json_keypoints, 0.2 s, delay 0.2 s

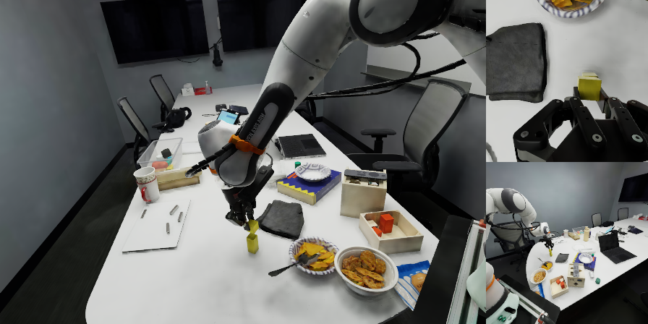R 586 115 104, -14 -17 -98, -19 97 -14, 30. Camera 109 562 630, 66 -62 -43, -72 -69 -10
{"arm": {"points": [602.7, 135.8, 221.6, 590.9, 90.9, 108.1, 581.3, 139.9, 100.9]}}

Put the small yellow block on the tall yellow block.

{"arm": {"points": [605.0, 141.6, 205.7, 588.7, 113.3, 89.8, 584.8, 132.8, 87.4]}}
